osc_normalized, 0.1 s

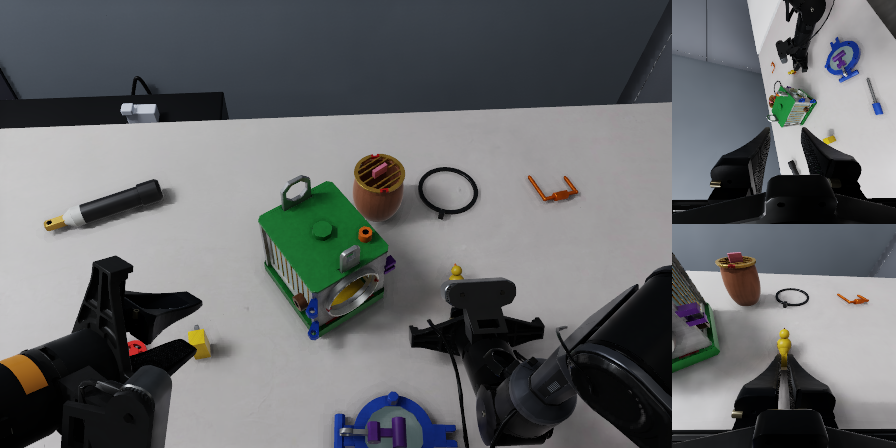R 356 -176 23, 87 1 -50, 0 -100 -1, 8. L 217 134 268, 60 -59 -54, -51 24 -83, 40. Camera -8 16 719, 59 -4 -81, -6 -100 0

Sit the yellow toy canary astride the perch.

[0.000, 0.000, 0.024, 0.000, 0.000, 0.000, 1.00, 0.000, 0.000, 0.000, 0.000, 0.000, 0.000, 0.19]
